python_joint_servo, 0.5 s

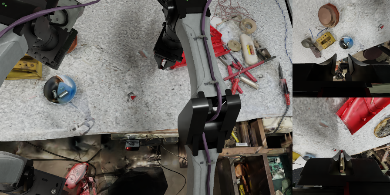R joints 25 139 138 -83 3 31, 414 -29 96, 11 -1 -99, -10 -99 -1, 8. L joints 1 82 78 -65 -1 13, 285 243 177, 36 2 -93, -19 -98 -9, 40. Camera -2 -3 843, 37 -1 -93, 28 -95 13
right.servo_j([0.433, 2.425, 2.409, -1.452, 0.053, 0.534])
right.gripper.move(0.008)
left.servo_j([0.011, 1.429, 1.359, -1.136, -0.012, 0.225])
left.gripper.move(0.040)

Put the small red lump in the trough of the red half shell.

right.servo_j([0.328, 2.483, 2.498, -1.280, 0.057, 0.219])
right.gripper.move(0.004)
